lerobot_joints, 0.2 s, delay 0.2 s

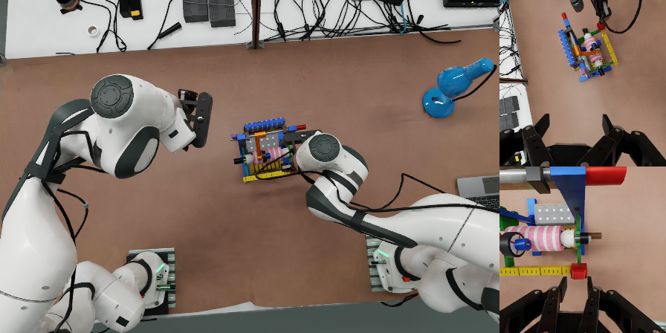R joints 46 2 4 -123 0 126 46, 357 -107 239, 1 0 -100, 9 -100 0, 38. L joints -37 -10 6 -107 -2 110 73, 473 210 468, 16 -19 -97, -94 25 -21, 88. Camera 237 72 1203, 14 -1 -99, -7 -100 0
{"right_j1.pos": 46.4, "right_j2.pos": 1.6, "right_j3.pos": 4.2, "right_j4.pos": -123.0, "right_j5.pos": -0.1, "right_j6.pos": 125.6, "right_j7.pos": 45.9, "right_grip.pos": 43, "left_j1.pos": -37.3, "left_j2.pos": -10.4, "left_j3.pos": 5.8, "left_j4.pos": -107.1, "left_j5.pos": -2.0, "left_j6.pos": 110.4, "left_j7.pos": 72.8, "left_grip.pos": 99}

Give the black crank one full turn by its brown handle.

{"right_j1.pos": 46.3, "right_j2.pos": 1.5, "right_j3.pos": 4.3, "right_j4.pos": -123.4, "right_j5.pos": 0.5, "right_j6.pos": 125.9, "right_j7.pos": 44.5, "right_grip.pos": 42, "left_j1.pos": -37.3, "left_j2.pos": -10.4, "left_j3.pos": 5.8, "left_j4.pos": -107.3, "left_j5.pos": -2.1, "left_j6.pos": 110.6, "left_j7.pos": 72.7, "left_grip.pos": 100}
